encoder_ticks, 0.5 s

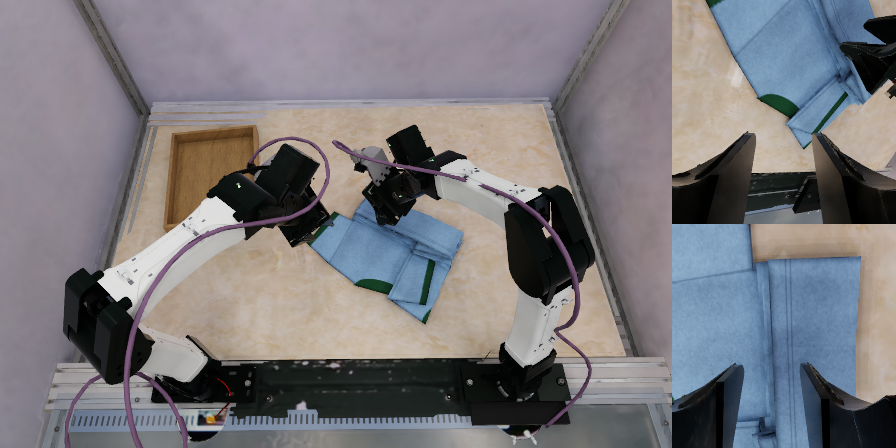R joints 29 106 76 -30 -16 -22, 357 -68 77, 27 48 -84, 82 -56 -6, 40. L joints -40 80 72 -50 -7 -69, 256 74 192, 48 -25 -84, 39 -80 46, 40. Camera -181 21 949, 50 2 -86, 0 -100 -2
2375,3257,2915,1706,1865,1801,40,1589,2959,2866,1480,1967,1266,40

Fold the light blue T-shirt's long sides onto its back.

2370,3259,2932,1714,1839,1784,40,1533,3123,2907,1428,1900,1081,40
